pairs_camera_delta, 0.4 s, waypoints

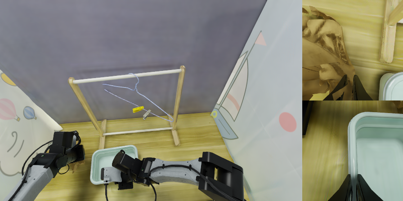R -160 349 694, -65 49 58, -14 -83 54, 9. L -349 248 749, -10 19 98, 97 -19 14, 9. Camera 839, -3 -64 -77

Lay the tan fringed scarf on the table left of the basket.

R: position x=+6 y=+8 z=+8 rotation rx=-0.5 ry=+1.8 rz=-1.3 grip=-4 | L: position x=+4 y=-12 z=-4 rotation rx=+1.8 ry=-0.3 rz=-0.6 grip=-9
